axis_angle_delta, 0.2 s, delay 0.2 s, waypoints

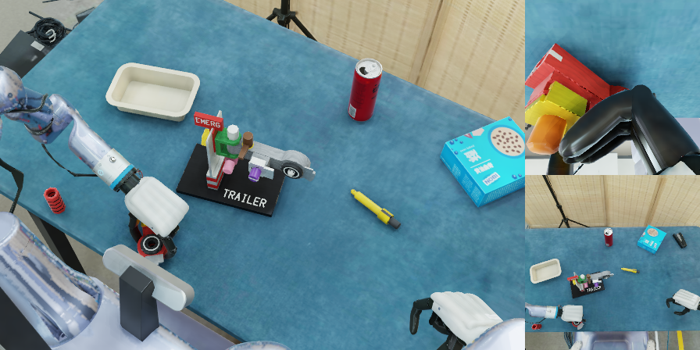R 300 -316 130, -55 53 -65, 74 67 -7, 29, tips -23 94 113, -43 116 139, -31 76 72, -48 78 65, -63 79 55. L 237 188 17, -50 -2 -87, 4 -100 0, 56, tips 13 87 125, 31 131 142, 28 79 84, 44 75 72, 59 76 62. Camera -125 -304 1135, 46 31 -83, 55 -83 0

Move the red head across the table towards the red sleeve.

right position: 0.0 0.0 0.0; rotation: -0.23 0.82 0.52 0.1; gripper: 3.5; thumb: 0.0 0.1 -0.1; index: 0.0 -0.2 -0.1
left position: 0.0 0.0 -0.1; rotation: 0.96 -0.27 -0.01 0.6; gripper: 1.5; thumb: 0.0 -0.1 0.1; index: 0.0 0.0 0.0; little: 0.0 0.0 0.0
